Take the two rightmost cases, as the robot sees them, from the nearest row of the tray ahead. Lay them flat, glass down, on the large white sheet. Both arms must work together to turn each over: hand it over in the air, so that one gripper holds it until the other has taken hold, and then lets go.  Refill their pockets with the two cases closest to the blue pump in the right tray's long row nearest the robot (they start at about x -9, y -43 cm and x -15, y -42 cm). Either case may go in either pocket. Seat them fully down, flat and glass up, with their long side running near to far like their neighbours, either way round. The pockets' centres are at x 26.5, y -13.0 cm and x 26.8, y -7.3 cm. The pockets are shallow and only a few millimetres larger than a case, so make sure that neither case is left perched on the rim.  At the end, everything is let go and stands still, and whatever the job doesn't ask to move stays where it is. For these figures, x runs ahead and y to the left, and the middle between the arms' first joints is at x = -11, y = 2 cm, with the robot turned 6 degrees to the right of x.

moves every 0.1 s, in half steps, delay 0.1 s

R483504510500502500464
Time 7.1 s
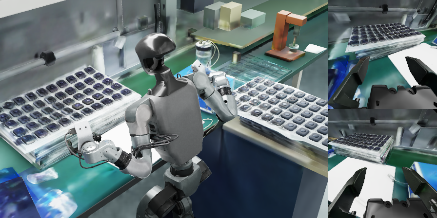C533 R521719645410528532535504594082e565720587 L428720546463529588591493541082e482731513

R467506519500504500464
R426516540499510504478
R397522554498514506495
R373530562498518510500
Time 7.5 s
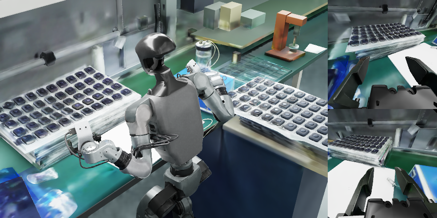C533 R513720650410525536539505592047e562723591 L428720546463529588591493541082e482731513

R368536562497520512500
R363540558495522513500
R360540555494522510500
R356528532492526493500
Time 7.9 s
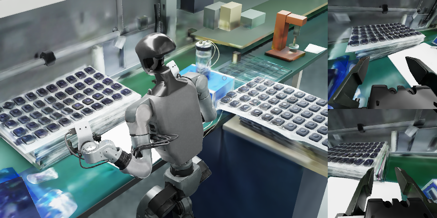C533 R489725662414517548550511586046e545731601 L428720546463529588591493541082e482731513

R354522511486528475500
R377512473477524450500
R404506449472522435500
R445524444472516435500
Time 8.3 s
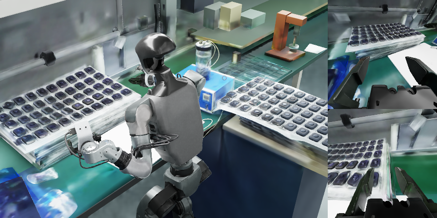C533 R465726663426534559565511575046e523730609 L428720546463529588591493541082e482731513

R469542453475512443500
R489548474485506462500
R478530470487490484500
R485510483495494496500e509496514
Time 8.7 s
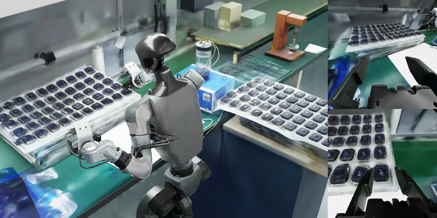C533 R460733657446561558573499568046e510724614 L428720546463529588591493541082e482731513

R488496493e509496514
R484488492502494505500
R482486491502494505500
R487484495503494503500
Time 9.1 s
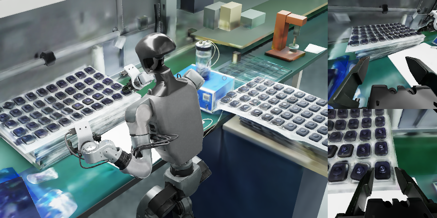C533 R460735657447564556573500568046e512724616 L428720546463529588591493541082e482731513

R487486495503496503500
R491490496
R494492498
R494492498
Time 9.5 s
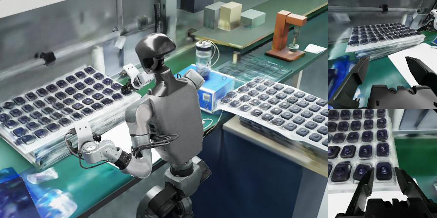C533 R459734656446563556572500569046e512724616 L428720546463529588591493541082e482731513

R496494499
hold
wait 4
R500510504
R501520509500504500500
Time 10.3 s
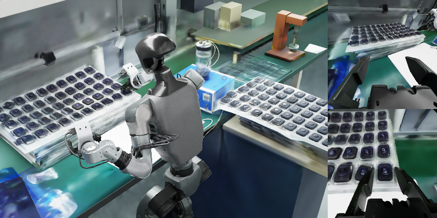C533 R459733656445562556572500570046e512724616 L428720546463529588591493541082e482731513

R503526510
R503526508
R505518509
R505514509
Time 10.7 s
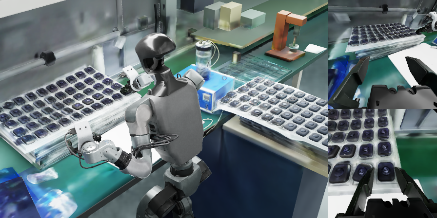C533 R458737656445562556572501569046e514725616 L428720546463529588591493541082e482731513

R506514507e517500511
R506516507e519500512
R502512501
R500506500
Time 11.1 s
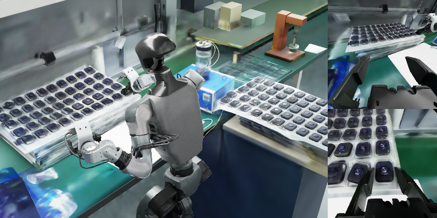C533 R459739657446562557572500569046e516725617 L428720546463529588591493541082e482731513

R505504504
R505504504
R505504504
R505504504
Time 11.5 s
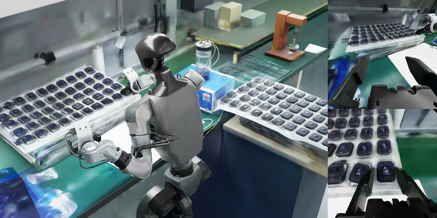C533 R458739657445561557572500569046e517725617 L428720546463529588591493541082e482731513

R506504502
R506504502
R504504501
R504504501
R504504501
R504504501
R504504501
R504504501499502497482
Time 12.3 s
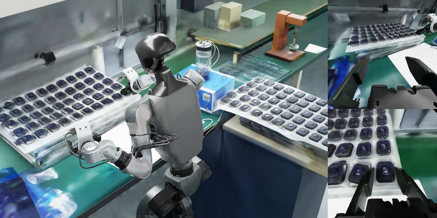C533 R458739657445561557573500569046e517725617 L428720546463529588591493541082e482731513

R504502501499502497482
R501502498499500497488
R499502497501500498488
R499502497501500498488
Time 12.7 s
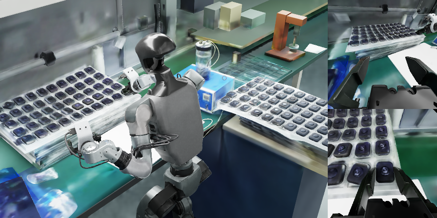C533 R459739657446562558573500568040e516725617 L428720546463529588591493541082e482731513

R499492497 L499500519501504503500
R499482497 L501500537502510505500
R500468500 L503502570502520512500
R497452501 L502504593500526515500e484506507
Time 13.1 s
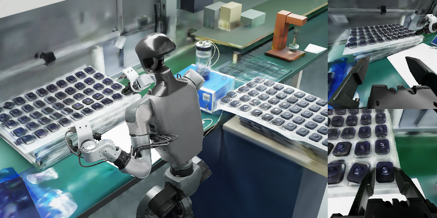C533 R459739657448563558573498568040e515724617 L428720550466527590593495537082e481731515

R493440495499496514490 L503504607502528516500e477506510
R491438486494492521490e497488514 L507502612504532517500
R493442469484482545490e536506512 L508500615508534518500
R489444453476474566490 L508504611503532519500
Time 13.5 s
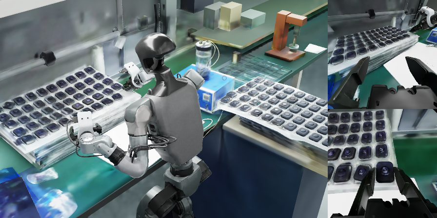C533 R460732656444563555572504569040e515724617 L428721568478523595598503522082e477733518

R487444441472470581490 L514508607506532517500
R484436442473470586490 L521506605510536517500
R487436445475470587490 L534506599519540518500
R490436449475470587490 L545504593522542520500
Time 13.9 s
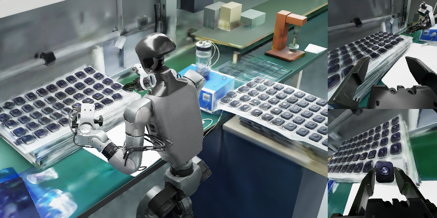C533 R460729646415542532550545574040e527729613 L430722586495516599599513503082e471735525

R496440451474472582490 L561502580529544520500
R498444445470468581490 L569500570533546519500
R504454441466466575490 L577498556538548517500
R509462435464462570490 L581496545543548517500
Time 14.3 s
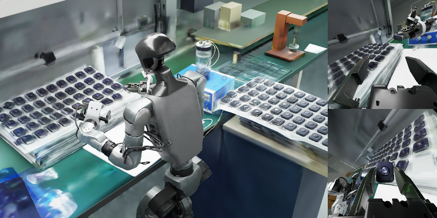C533 R460724636401503510509574566040e535733604 L439723598519499598595524482082e470737533

R513472430458454557490 L582494537544546515500
R517478423454448546490 L582490532544544515500e487498534
R520486428459450533490 L571490526538538513500e480496524
R520488437464456525490 L563492520532534511500
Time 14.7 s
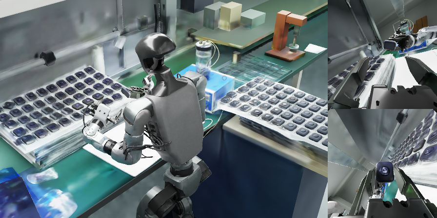C533 R461722625404473488471586542040e536734601 L452723604544480588586538466082e470738541

R515490456476468516490 L545490516526524506500
R510490469482478512490 L531492510518516503500
R504488484492488510490 L517492505510508502500e487496501
R503486493497496507490 L509490504506506500500e484496496
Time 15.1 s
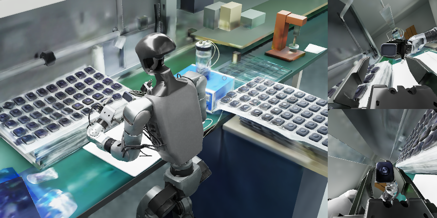C533 R463722617410464476459589522040e537733601 L458724606555471579580546461082e468738544

R501486498500498506490 L506490502504504500500
R501486498502500507490 L505488504505504498500
R501486498502500507490 L503488503
R500486500502500507490 L503490503
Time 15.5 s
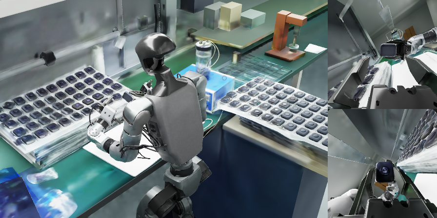C533 R463722617410463475458588521040e537733601 L459723606556471578579546460082e467737543

R500488500 L503492503
R500490500 L501494503
R500494500
hold
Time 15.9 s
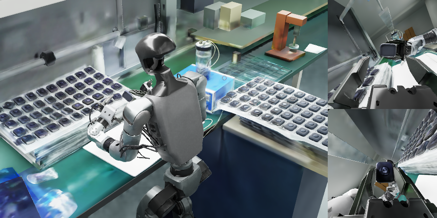C533 R463721617411461475456587521040e537733601 L459722606556470577579547460082e467737544

hold
hold
hold
L510496508501500503478
L518492515501498503478
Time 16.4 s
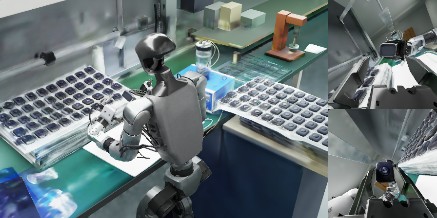C533 R463721617411461475456587521040e537733601 L459722607556469577579547460077e467737544

L527490524500500504488
L530492527e499500497
L528494526e495498496
L527492525
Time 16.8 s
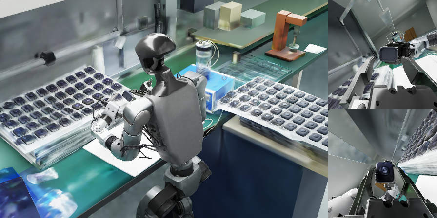C533 R463721617411461475456587521040e537733601 L463720610556469577579547461061e468737545

L522492521
L515496517
L510500508
L505500504
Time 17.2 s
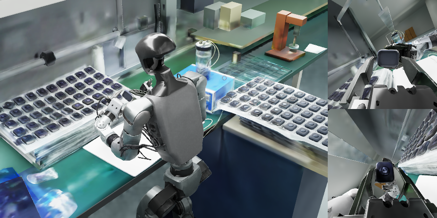C533 R463721617411461475456587521040e537733601 L466719614556469577579547461061e467737545

hold
hold
hold
L502502501499500502474
L502500501499500502474
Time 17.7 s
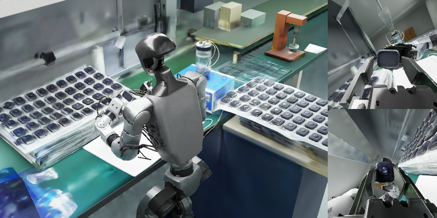C533 R463721617411461475456587521040e537733601 L466719614557470577579548461055e467737545

L502500501500500500486
L502500501500500500487
L500502500500500500487
L500502500500500500487
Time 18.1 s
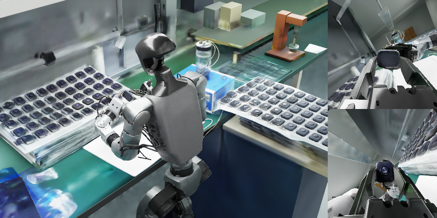C533 R463720617411461475455587521040e537733601 L466719614557470577579548461049e467737546

R500502500501500498514
R500502500500500500512
R504502506500500500508 L498500495
R506500511 L495500490
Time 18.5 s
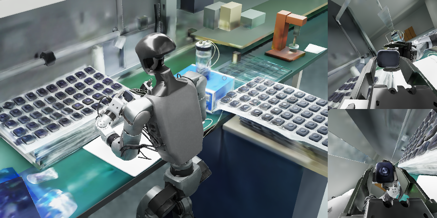C533 R464720617411461475455587521051e537733602 L466719614557470577578548461049e468737545

R511502526 L490500481
R516502536 L485496473
R506500535507508492500 L481506473488498504490
R493498528515516482500 L480516475475496509490
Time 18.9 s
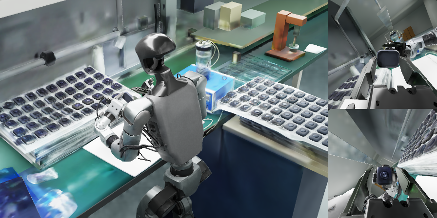C533 R465721621411462474456587522051e537732604 L466720611558472577577548459049e467737543

R476494527533526470500 L474536473451496520490
R467492534546534460500 L471548469438494527490
R465496540551538451500 L466556465428494530490
R468504543549540446500 L466556465428492530490
